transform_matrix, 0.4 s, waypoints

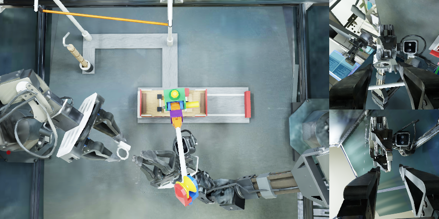R -60 69 257, 47 78 42, -39 61 -69, 29. L -40 113 285, -54 -60 -58, 79 -13 -60, 37. Camera -3 4 857, 8 2 -100, 1 -100 -2
right matrix: 0.792 -0.393 0.467 -0.060 -0.156 0.609 0.777 0.069 -0.590 -0.689 0.421 0.257; gripper: 0.029
left matrix: -0.286 0.788 -0.545 -0.040 0.789 -0.129 -0.601 0.113 -0.544 -0.602 -0.585 0.285; gripper: 0.037

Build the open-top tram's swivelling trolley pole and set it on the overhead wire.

right matrix: 0.792 -0.393 0.468 -0.047 -0.158 0.608 0.778 0.091 -0.590 -0.690 0.419 0.268
left matrix: -0.284 0.789 -0.545 -0.040 0.789 -0.131 -0.600 0.113 -0.545 -0.600 -0.585 0.285; gripper: 0.000
